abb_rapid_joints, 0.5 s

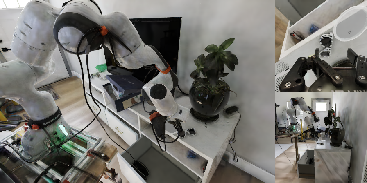R joints -76 48 24 -112 65 182 -76, 357 -531 584, 41 -18 -90, 74 64 20, 69. Camera -203 -629 1168, 73 45 -52, 48 -88 -9
MoveAbsJ [-75.9,48.0,24.3,-111.9,64.6,181.9,-75.7], vmax, fine, tool0;
g_MoveTo 69.2;

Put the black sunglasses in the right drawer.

MoveAbsJ [-75.2,50.1,24.2,-108.7,65.0,182.7,-74.6], vmax, fine, tool0;
g_MoveTo 67.9;
